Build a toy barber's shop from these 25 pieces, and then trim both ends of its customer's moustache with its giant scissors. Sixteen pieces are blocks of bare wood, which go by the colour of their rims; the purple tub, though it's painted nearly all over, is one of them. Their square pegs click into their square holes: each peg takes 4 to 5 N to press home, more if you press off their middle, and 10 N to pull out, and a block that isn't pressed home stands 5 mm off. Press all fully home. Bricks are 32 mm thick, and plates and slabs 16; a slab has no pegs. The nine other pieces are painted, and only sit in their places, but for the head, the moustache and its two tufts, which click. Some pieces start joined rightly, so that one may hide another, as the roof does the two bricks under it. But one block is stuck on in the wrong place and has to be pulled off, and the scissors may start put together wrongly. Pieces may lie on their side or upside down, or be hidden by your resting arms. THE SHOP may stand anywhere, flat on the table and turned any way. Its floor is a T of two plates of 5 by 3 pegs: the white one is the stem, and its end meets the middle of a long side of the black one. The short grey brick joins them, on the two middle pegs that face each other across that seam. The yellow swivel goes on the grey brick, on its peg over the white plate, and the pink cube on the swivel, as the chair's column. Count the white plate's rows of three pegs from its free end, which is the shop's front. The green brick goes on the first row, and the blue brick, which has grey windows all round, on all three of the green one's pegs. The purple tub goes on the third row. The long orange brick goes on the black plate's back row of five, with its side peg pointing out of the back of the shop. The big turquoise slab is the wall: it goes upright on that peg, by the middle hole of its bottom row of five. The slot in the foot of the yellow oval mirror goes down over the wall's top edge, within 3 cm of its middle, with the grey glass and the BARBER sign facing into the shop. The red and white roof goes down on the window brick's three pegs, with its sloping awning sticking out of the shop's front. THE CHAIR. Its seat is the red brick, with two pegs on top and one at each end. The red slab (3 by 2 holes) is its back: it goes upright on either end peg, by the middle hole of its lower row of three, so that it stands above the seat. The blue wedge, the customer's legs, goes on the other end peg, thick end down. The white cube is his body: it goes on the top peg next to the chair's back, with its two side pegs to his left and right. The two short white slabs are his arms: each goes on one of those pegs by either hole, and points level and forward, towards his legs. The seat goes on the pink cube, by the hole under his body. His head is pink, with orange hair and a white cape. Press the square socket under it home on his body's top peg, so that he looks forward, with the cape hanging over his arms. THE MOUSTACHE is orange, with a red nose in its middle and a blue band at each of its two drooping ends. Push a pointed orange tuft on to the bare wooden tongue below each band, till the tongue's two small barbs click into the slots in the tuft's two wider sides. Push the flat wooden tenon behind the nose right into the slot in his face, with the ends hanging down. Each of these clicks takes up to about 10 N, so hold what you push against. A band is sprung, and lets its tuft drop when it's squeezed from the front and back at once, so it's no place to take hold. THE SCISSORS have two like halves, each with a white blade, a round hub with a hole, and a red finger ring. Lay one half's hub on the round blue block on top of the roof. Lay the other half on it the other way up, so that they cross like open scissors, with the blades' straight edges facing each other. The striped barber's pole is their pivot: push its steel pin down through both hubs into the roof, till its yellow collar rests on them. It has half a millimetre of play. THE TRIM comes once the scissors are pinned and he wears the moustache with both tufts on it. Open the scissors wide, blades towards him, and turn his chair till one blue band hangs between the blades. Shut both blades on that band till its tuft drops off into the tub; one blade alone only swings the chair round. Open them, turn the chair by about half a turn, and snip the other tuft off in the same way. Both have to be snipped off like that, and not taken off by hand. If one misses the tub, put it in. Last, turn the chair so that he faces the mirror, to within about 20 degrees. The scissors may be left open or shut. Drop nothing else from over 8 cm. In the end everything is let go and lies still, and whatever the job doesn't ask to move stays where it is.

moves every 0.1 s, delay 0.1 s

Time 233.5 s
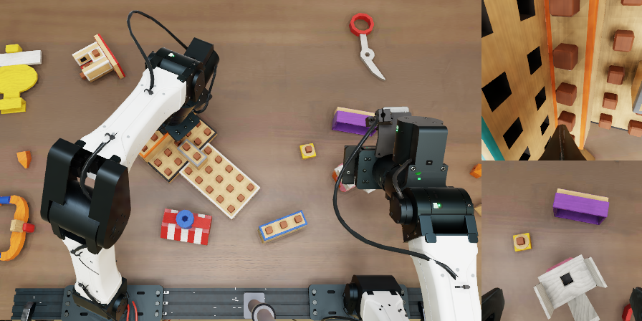C572 R562677311501581559600499500088 L461702334463593507567532433000

L501501509498500494500
L499505507497500496500
L500508506496501496500
L500509504496501497500
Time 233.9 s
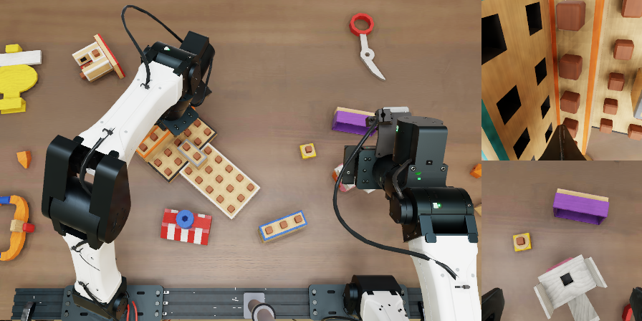C572 R562677311501581559600499500088 L462703336467594506569528433000

L499509502497500498500
L499508500
L498509499498500499500
L497511498
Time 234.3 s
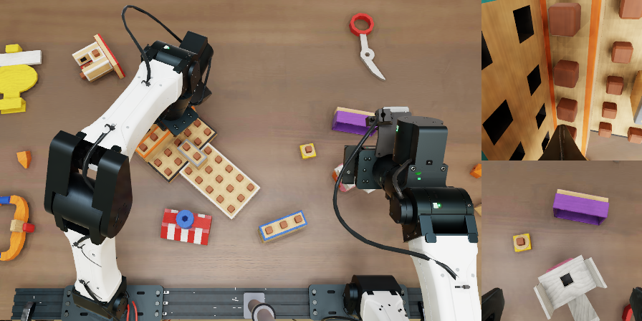C572 R562677311501581559600499500088 L461704336468595503568525431000

L498510498
L498508500
L499504503
L499503504500500500500
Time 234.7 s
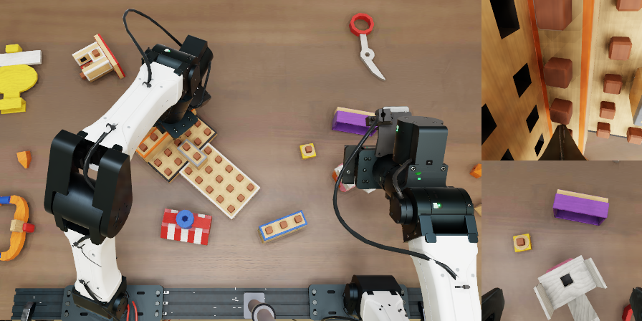C572 R562677311501581559600499500088 L461706335468595502568524431000

L499503503
L499503503
L499502503
L499502504
L499502503
L499502503
L499502503
L499502504
L499502504
L499502504
L499501504
L499501504
L499501504
L505513497497500498500
L511526491493500496500
L512529489492500496500
L520540489491500492500
L528551489490500488500
L532556487489500486500
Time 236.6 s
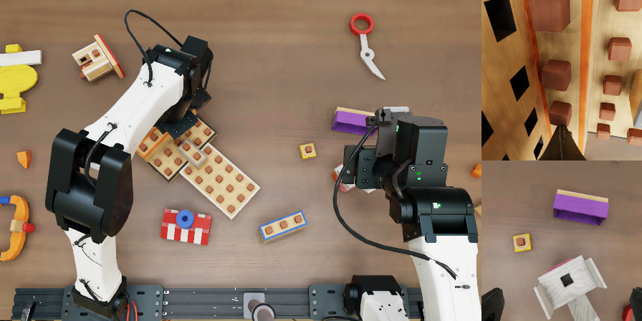C572 R562677311501581559600499500088 L461707335468595501568524430000

L533559479485500486500
L534562471481499485500
L530559473482499486500
L531560465480498485500
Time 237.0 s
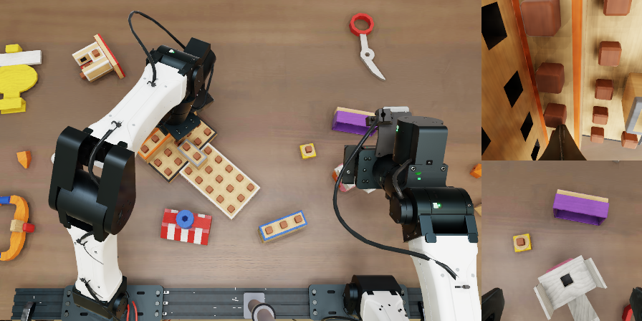C572 R562677311501581559600499500088 L462708334469595499567522429000

L531559466480498485500
L531559466480498485500
L531559466480498485500
L531559466480498485500
L531559466480498485500
L531559466480498485500
L531558466480498485500
L531558466480498485500
L531558466480498485500
L531559466480498485500
L531558466480498485500
L531558466480498485500
L531558466480498485500
L500500500500500500500
hold
L500502503
L502502503
L504503502
L504503502
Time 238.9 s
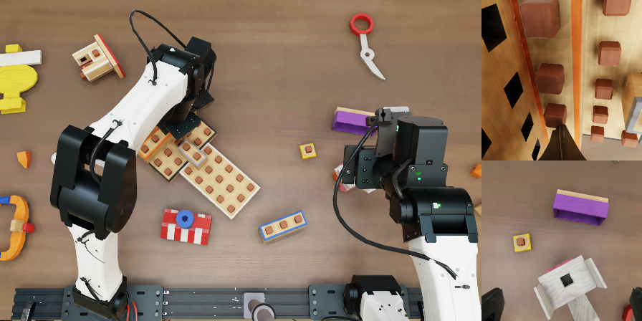C572 R562677311501581559600499500088 L462708334468595498567521429000

L503502501
L501501500501500499500
L500500500
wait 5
R503500504498495499488 L500486499500500500500
R506501508497491499488 L499472498
R508499512497485499493 L500463485498500500500
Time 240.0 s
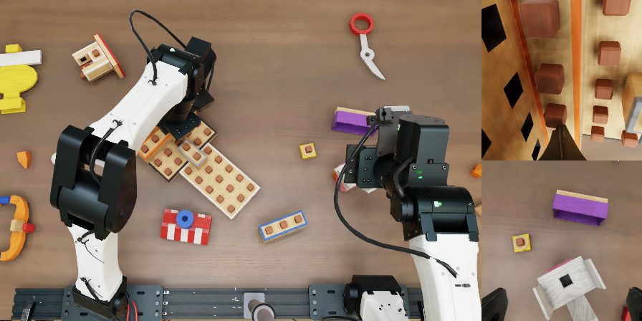C572 R563677312500581558600499501080 L462708334468595498567521429000

R506497511498480499500 L501459473
R501496507499482500500 L500466470
R500495506499479500500 L498466466
R500496506498477500500 L497468462
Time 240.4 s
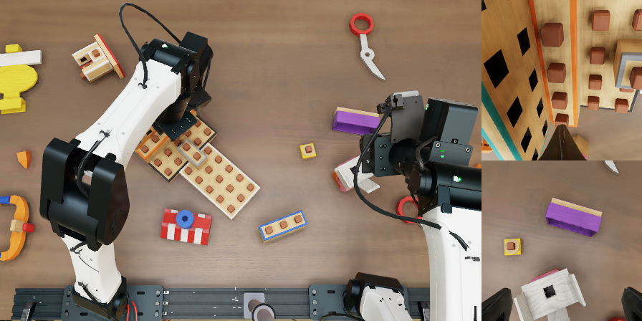C572 R567676316496582557599498510077 L462700331469595498567521429000

R501498505497480500500 L497474466
R500498506497477500500 L485473474499499501500
R500497506497474501500 L474475483500498501500
R504495509497472501500 L468479490
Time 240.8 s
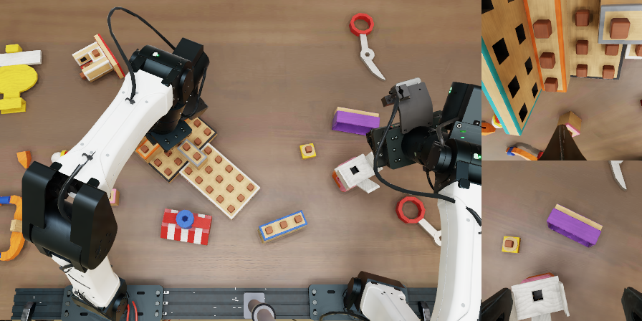C572 R570674320487582555596497527077 L460693323469595498567520428000

R504496508497470501500 L464482495
R502502506497469501500 L469485498
R501507505497469502500 L475488498499503503500
R501517504496469502500 L485489496499503502500
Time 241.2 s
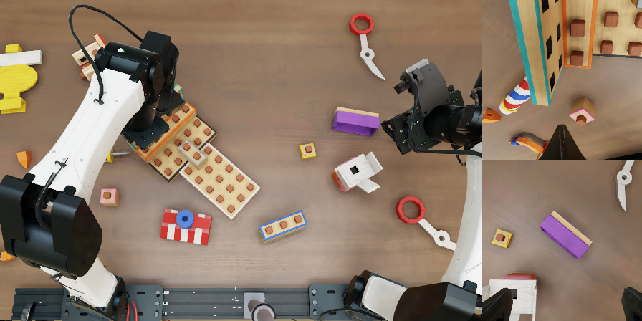C572 R576671327475583549586495551077 L450689323470595497569520431000

R501524505496469503500 L492490495500503502500
R501532504497470503500 L496491495
R501535504497470503500 L497491495
R501536504498471502500 L497492496
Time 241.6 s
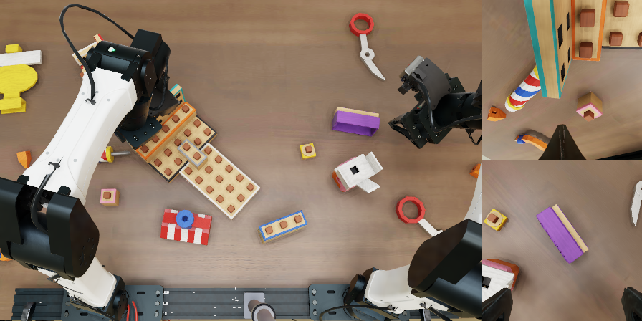C572 R581679332464585539569496572077 L447688323469595497568520429000

R502535506499471502500 L497492496
R504536505498471502500 L497492496
R505537504497472502500 L497491497
R500526498497479503500 L497491497
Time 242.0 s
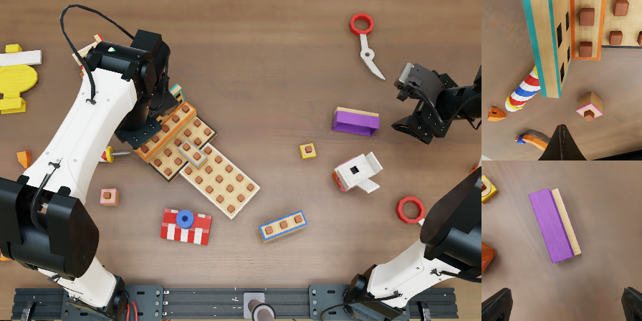C572 R585691338458586529548495588077 L447688323469595497567520429000

R498523495496481503500 L498492497
R497519494496482503500 L498493497
R497516494495485504500 L498494497
R494520491493487504500 L498494497
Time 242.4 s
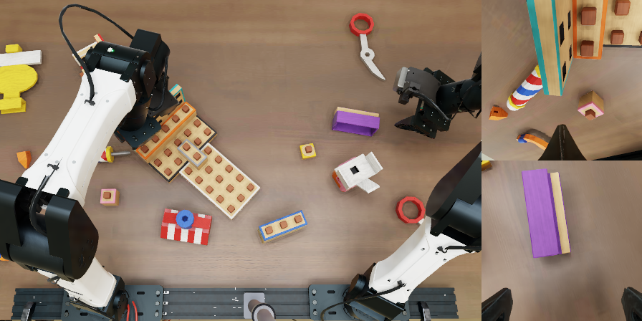C572 R588698342455586523531492595077 L447688323469595498567521429000

R491519488492489504500 L498494497
R491518489493491504500 L498494497
R490516488493492504500 L498494497
R489514488492494504500 L499494497
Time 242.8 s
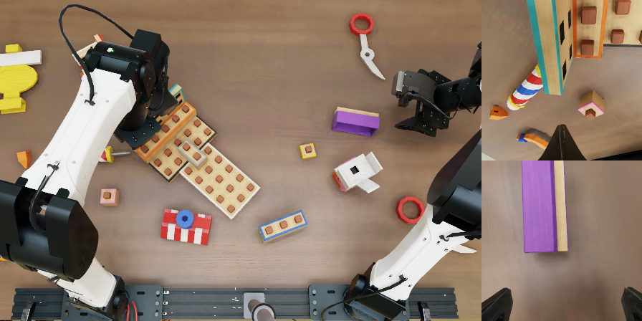C572 R589703343453586518523492597077 L447687323468595498567521429000

R488513488493496504500 L499495498
R486512488493497504500 L500497499
R485513488493497504500 L500498500
R483515488493498504500 L501498501
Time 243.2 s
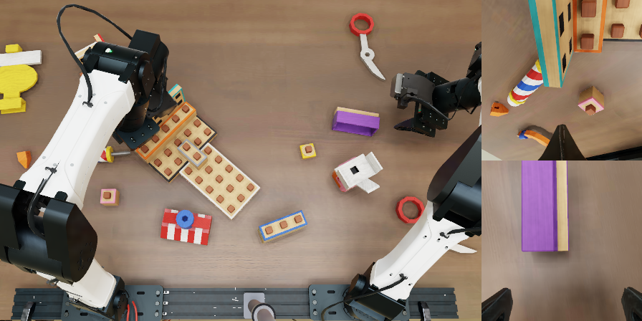C572 R589705343452586517520492598077 L446687322468595498567521429000

R484514487492498504500 L501498501
R486512486492499504500 L501498501
R488509486492499504500 L501498501
R489509485492499504500 L501498501
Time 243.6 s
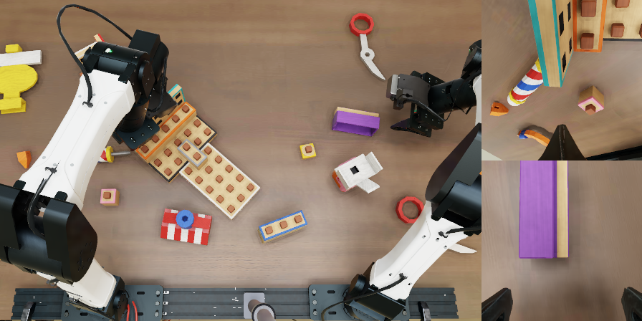C572 R588706344452586517519491598077 L446686322468595498567521429000

R488509485492499505500 L501498501
R488509485492499505500 L501498502
R488509485491499505500 L501498502
R488509484491499505500 L501499502
R488509484491499505500
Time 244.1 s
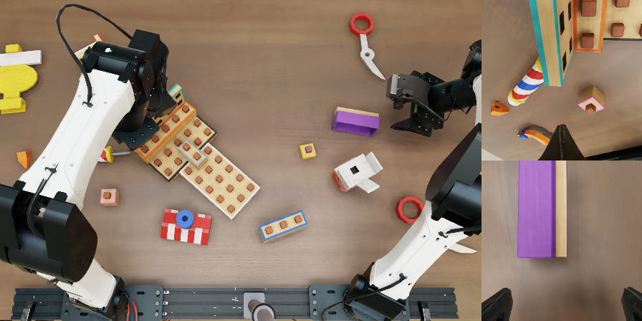C572 R588706344452586518519491598077 L446686322468595498567521429000

R488509484491499505500
R488508485491499505500
R488508484491499505500
R489508485492499504500
R489506486493499504500
R489506486493499504500
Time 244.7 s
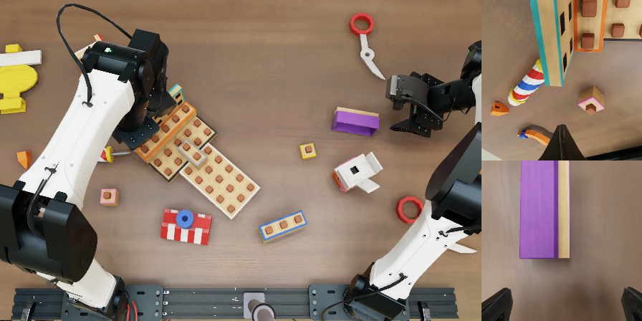C572 R587707344452586517519492598077 L446686322468595498567521429000

R490505487493499504500
R490505488493499504500
R490505488493499504500
R490505488493499504500
R490504488493499504500
R490504488493499504500
R491503489494499503500
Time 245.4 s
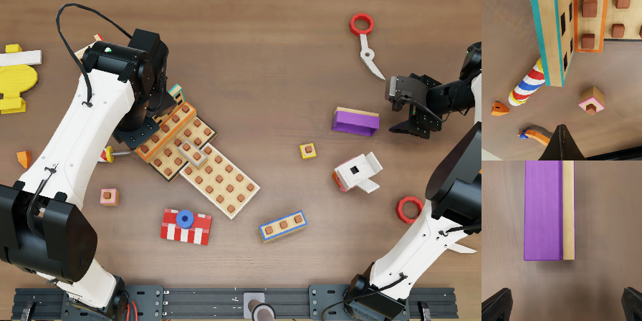C572 R587707343451586515519493598077 L446686322468595498567521429000

R493502491496500502500
R493502492496500502500
R493502492496500502500
R494501493497500502500
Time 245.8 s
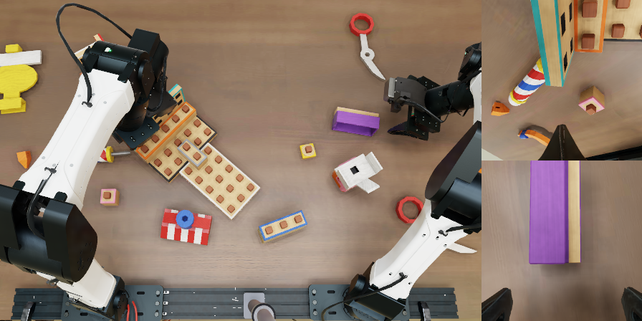C572 R586708342451586514519495598077 L446686322468595498567521429000

R494501493497500502500
R495501493497500502500
R495501493497500502500
R495501493497500502500
R495501493497500502500
R495501493497500502500
R495501493497500502500
R495500494497500502500
R496499495
R497499497
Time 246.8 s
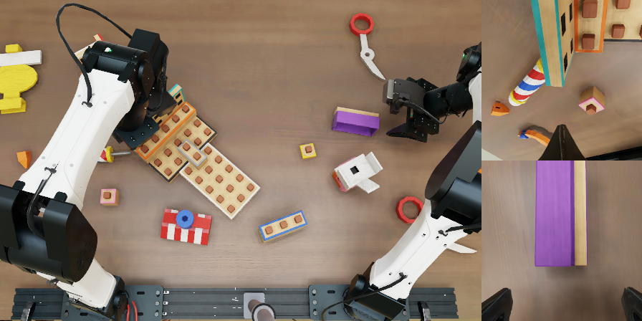C572 R586709341450586512519497598077 L446686322468595498567521429000

R497499498
R497499498
R497499498
R497499498
R493506499
R489512500
R489512502
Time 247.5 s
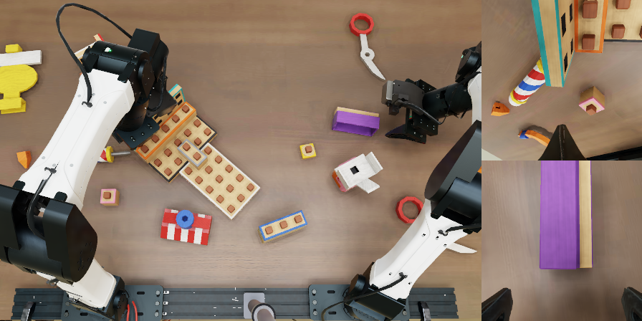C572 R585709340449585511519498598077 L446686322468595498567521429000

R492511506
R496510508503501499500
R497511508503501499500
R497510508
